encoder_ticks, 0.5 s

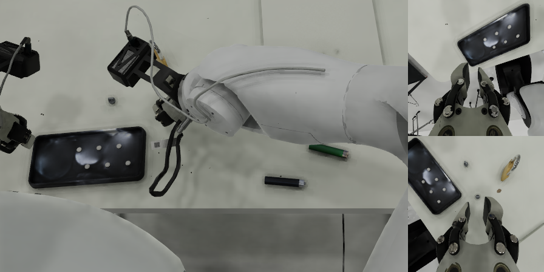R joints -15 -66 -20 -83 -14 5 20, 465 49 65, 34 59 -73, 88 -48 2, 29. L joints 13 -25 8 -115 3 33 -57, 364 253 110, 17 -5 -98, -31 -95 -1, 18. Camera 3 -215 860, 44 21 -87, 12 -98 -17
1882,1294,1824,1108,1890,2100,2281,29,2194,1760,2142,740,2083,2423,1398,18

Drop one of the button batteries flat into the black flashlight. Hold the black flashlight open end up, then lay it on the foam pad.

1979,1359,1779,1013,1890,2041,2418,30,2194,1760,2142,740,2083,2423,1398,18
